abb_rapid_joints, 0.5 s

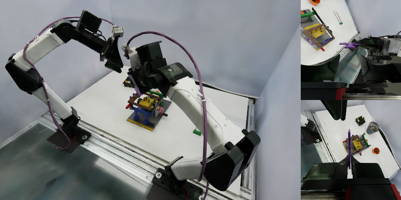R joints 63 60 79 -48 6 -11, 156 -52 335, 49 73 -47, 87 -44 21, 6. L joints -35 73 99 -62 30 -32, 179 58 386, 29 -82 -50, -45 -57 68, 71. Camera -290 -340 692, 68 37 -63, 47 -88 -1
T_ROB_R: MoveAbsJ [63.2,59.5,78.7,-47.6,6.2,-11.0], vmax, fine, tool0;
T_ROB_R: g_MoveTo 6.0;
T_ROB_L: MoveAbsJ [-35.2,72.5,99.5,-62.3,30.3,-31.7], vmax, fine, tool0;
T_ROB_L: g_MoveTo 71.4;

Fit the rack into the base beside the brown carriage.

T_ROB_R: MoveAbsJ [63.2,59.5,78.7,-47.6,6.3,-11.0], vmax, fine, tool0;
T_ROB_R: g_MoveTo 0.0;
T_ROB_L: MoveAbsJ [-38.7,74.6,98.2,-57.7,26.7,-34.7], vmax, fine, tool0;
T_ROB_L: g_MoveTo 72.1;
